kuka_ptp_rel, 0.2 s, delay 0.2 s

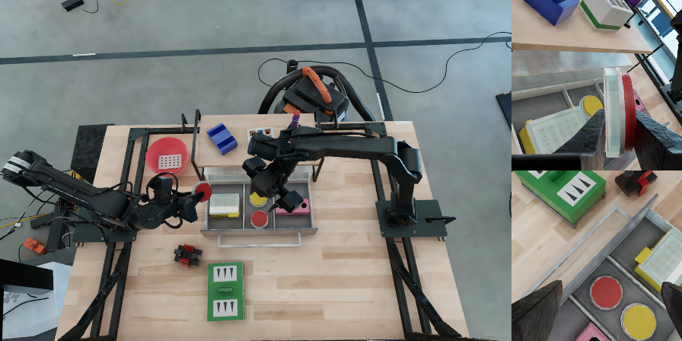R joints -9 111 105 -62 -25 -47, 6 -13 210, -37 41 -83, 75 67 0, 70. L joints -21 54 32 -14 -50 -72, 27 169 211, 52 -75 -41, -46 -64 61, 16. Camera -291 -10 1029, 43 2 -90, -2 -100 -3

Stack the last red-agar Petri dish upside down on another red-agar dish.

R: GRIP(70.1)
L: PTP_REL {A1 -1.56, A2 7.46, A3 1.98, A4 4.96, A5 -2.58, A6 -8.78}
L: GRIP(0.0)
